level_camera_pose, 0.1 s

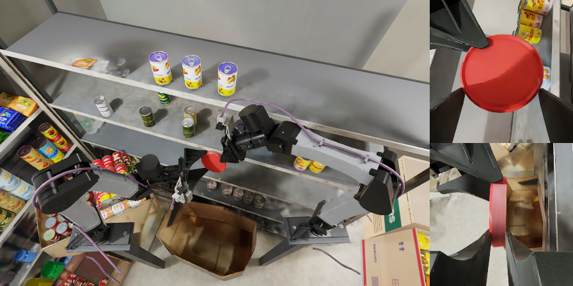R 29 671 385, -78 61 11, 31 24 92, 16. L -33 707 386, 99 -2 12, 5 97 -25, 86. Camera 1199, 0 83 55, 100 0 0
R507668346422561511531524592016 L492677346599498512505597475086

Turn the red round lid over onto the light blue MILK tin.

R508668347422561511531523592000 L491676346599497512506597475087
